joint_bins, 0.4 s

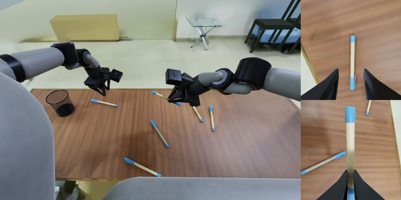R joints -43 62 -53 -135 20 31 -36, 437 -9 162, 18 65 -74, 97 1 25, 8. L joints -56 53 -56 -81 -6 -1 -71, 553 266 94, 2 -17 -99, -97 24 -6, 35. Torso joints 559. Base. Camera 66 61 538, 70 1 -72, 1 -100 0

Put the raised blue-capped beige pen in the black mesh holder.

124 128 125 130 130 126 129 0 119 176 117 54 201 140 160 101 128 128 128 128
